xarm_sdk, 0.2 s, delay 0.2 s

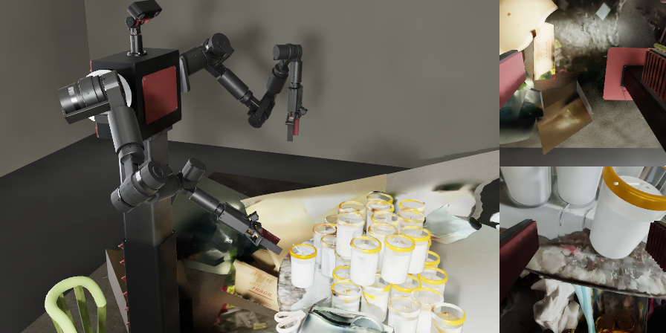R 516 -195 102, 80 24 -55, 37 -92 14, 81. L 369 463 252, -2 -2 -100, 4 -100 2, 86. Camera 981 -1740 959, -32 88 -34, 94 34 0
right.set_servo_cartesian([516.2, -194.6, 101.8, 165.7, -55.4, 33.7])
right.set_gripper_position(804)
left.set_servo_cartesian([368.7, 463.0, 252.2, 178.8, 1.2, 2.2])
left.set_gripper_position(850)

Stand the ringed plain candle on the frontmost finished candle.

right.set_servo_cartesian([522.6, -207.5, 99.3, 170.7, -56.4, 27.4])
right.set_gripper_position(820)
